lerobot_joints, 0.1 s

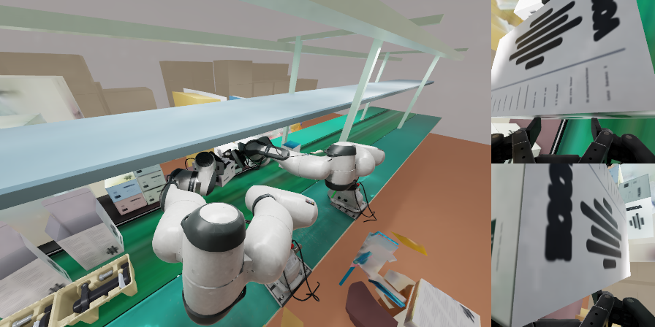R joints -69 -79 99 -105 133 141 -145, 560 244 228, 60 59 -54, 52 23 83, 70. L joints -59 -70 90 -153 94 150 35, 500 393 225, 64 -25 -73, -76 -33 -56, 70. Camera -245 678 790, 67 -52 -53, -61 -79 1
{"right_j1.pos": -68.7, "right_j2.pos": -78.6, "right_j3.pos": 99.4, "right_j4.pos": -104.7, "right_j5.pos": 132.9, "right_j6.pos": 141.1, "right_j7.pos": -145.5, "right_grip.pos": 79, "left_j1.pos": -58.8, "left_j2.pos": -69.6, "left_j3.pos": 89.7, "left_j4.pos": -153.4, "left_j5.pos": 94.0, "left_j6.pos": 150.4, "left_j7.pos": 34.8, "left_grip.pos": 79}

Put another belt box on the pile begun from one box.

{"right_j1.pos": -71.4, "right_j2.pos": -76.1, "right_j3.pos": 97.5, "right_j4.pos": -103.5, "right_j5.pos": 132.0, "right_j6.pos": 135.5, "right_j7.pos": -146.8, "right_grip.pos": 79, "left_j1.pos": -65.6, "left_j2.pos": -70.8, "left_j3.pos": 87.2, "left_j4.pos": -150.3, "left_j5.pos": 89.4, "left_j6.pos": 150.6, "left_j7.pos": 34.0, "left_grip.pos": 79}
